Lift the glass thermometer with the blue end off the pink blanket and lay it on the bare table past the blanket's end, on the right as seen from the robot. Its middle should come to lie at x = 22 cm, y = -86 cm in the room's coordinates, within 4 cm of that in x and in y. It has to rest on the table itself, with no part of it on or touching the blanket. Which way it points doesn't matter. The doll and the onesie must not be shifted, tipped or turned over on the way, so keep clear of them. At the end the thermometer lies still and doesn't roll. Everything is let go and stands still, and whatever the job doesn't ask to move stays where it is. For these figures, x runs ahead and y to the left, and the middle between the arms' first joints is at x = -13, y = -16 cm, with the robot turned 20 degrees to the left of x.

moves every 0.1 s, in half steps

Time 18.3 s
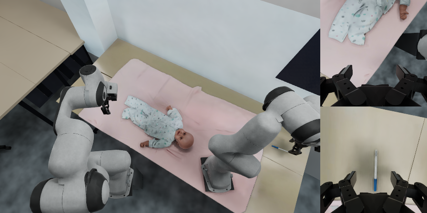C563 R705791327503600500462501407071e617651319 L423736369499600499508499400085e433651252

R467426501505504507518
R466470496503504509510
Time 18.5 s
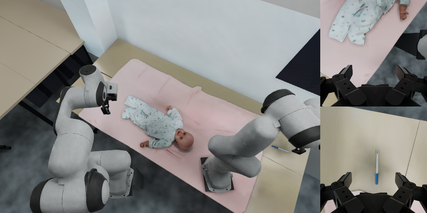C563 R704785327503600503462504408084e613648314 L423736369499600499508499400085e433651252

R469496493499502508500
R473504491495502507500
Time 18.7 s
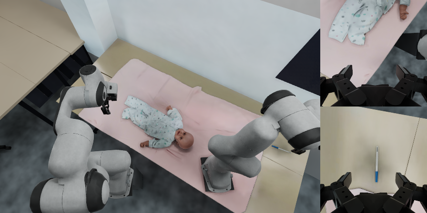C563 R703785327502600503461504408085e612647313 L423736369499600499508499400085e433651252

R479502492495502505500
R485498495
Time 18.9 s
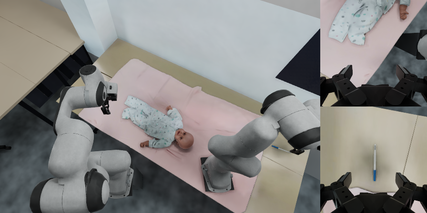C563 R701785327501600501461502408085e612647313 L423736369499600499508499400085e433651252

R492494497
R496494497
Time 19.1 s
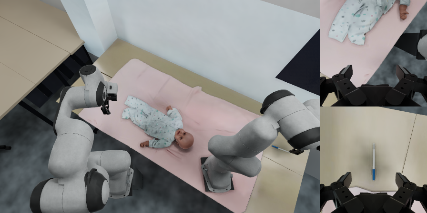C563 R701785326500600501461501408085e612647313 L423736369499600499508499400085e433651252

R498494500
R500496500
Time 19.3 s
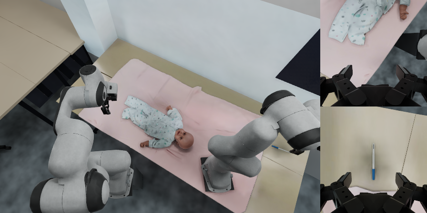C563 R701785326500600501460501408085e611647312 L423736369499600499508499400085e433651252

hold
hold
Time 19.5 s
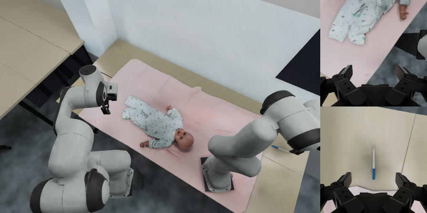C563 R700784326500600501460501408085e611647312 L423736369499600499508499400085e433651252

hold
hold
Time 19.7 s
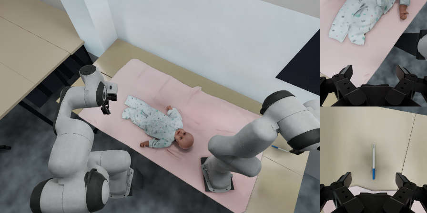C563 R700784326500600501460501408085e611647312 L423736369499600499508499400085e433651252

hold
hold
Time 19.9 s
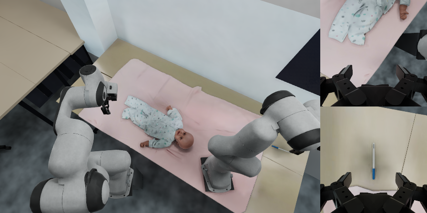C563 R700784326500600501460501408085e611647312 L423736369499600499508499400085e433651252

hold
hold
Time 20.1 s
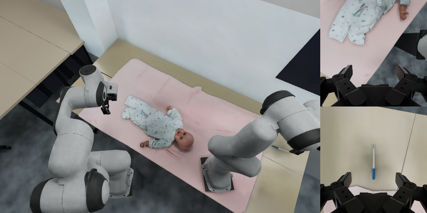C563 R700784326500600501460501408085e611647312 L423736369499600499508499400085e433651252

hold
hold
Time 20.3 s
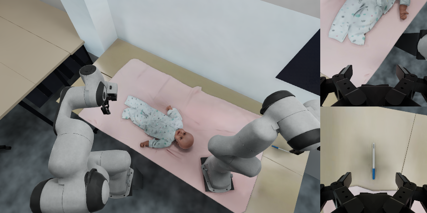C563 R700784326500600501460501408085e611647312 L423736369499600499508499400085e433651252

hold
hold
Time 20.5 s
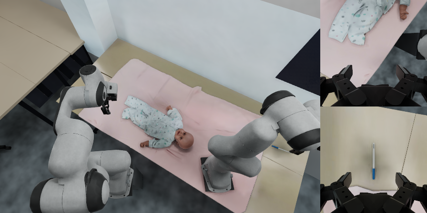C563 R700784326500600501460501408085e611647312 L423736369499600499508499400085e433651252

hold
hold
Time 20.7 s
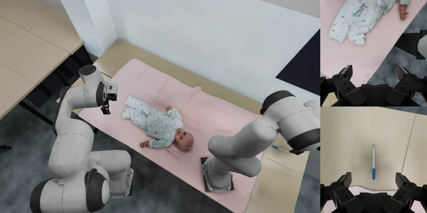C563 R700784326500600501460501408085e611647312 L423736369499600499508499400085e433651252

done
